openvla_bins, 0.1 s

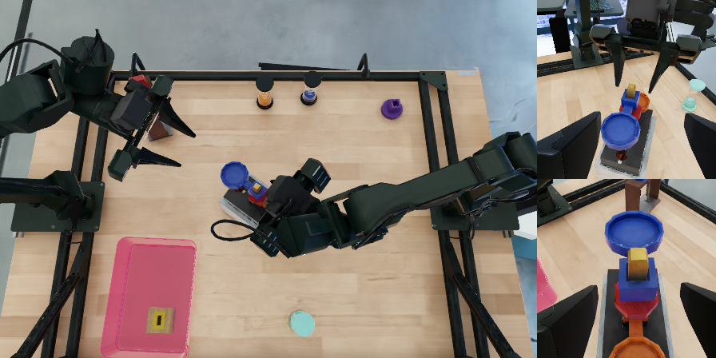R -3 32 733, -64 -28 71, 59 -77 24, 53. L -150 -53 658, 85 44 28, -36 89 -28, 55. Camera 932, -1 -31 -95

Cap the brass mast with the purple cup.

130 129 125 128 127 128 176 128 128 128 128 128 128 177
